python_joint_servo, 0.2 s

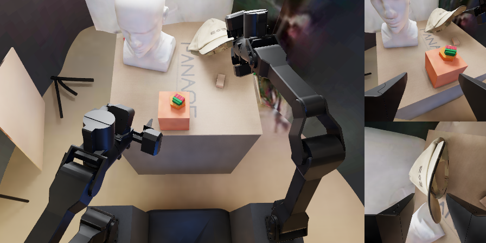R joints 10 114 92 -15 0 82, 558 -143 161, 78 16 -61, -57 -25 -79, 42. L joints -21 46 40 -26 1 1, 271 142 197, 78 -32 -53, -38 -93 0, 68. Camera -8 24 785, 41 0 -91, -1 -100 -1
right.servo_j([0.179, 1.993, 1.604, -0.268, -0.009, 1.428])
right.gripper.move(0.042)
left.servo_j([-0.371, 0.809, 0.693, -0.445, 0.019, 0.010])
left.gripper.move(0.068)

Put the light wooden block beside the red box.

right.servo_j([0.176, 1.911, 1.595, -0.341, -0.006, 1.417])
right.gripper.move(0.058)
left.gripper.move(0.070)
